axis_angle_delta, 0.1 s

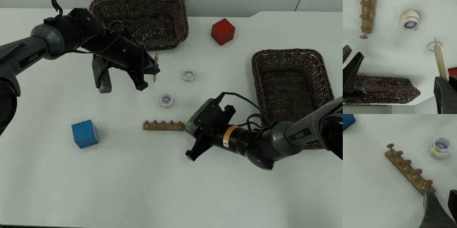R 313 -23 57, 50 61 -62, 77 -63 -1, 20. L 426 73 145, 18 -56 -81, 96 29 1, 8. Camera 0 6 751, 45 3 -90, 2 -100 -3

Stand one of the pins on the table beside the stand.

right position: 1.2 1.8 -2.4; rotation: -0.98 0.03 -0.19 0.4; gripper: 2.0
left position: 0.7 -0.1 0.3; rotation: -0.58 0.64 0.50 20.4; gripper: 0.0
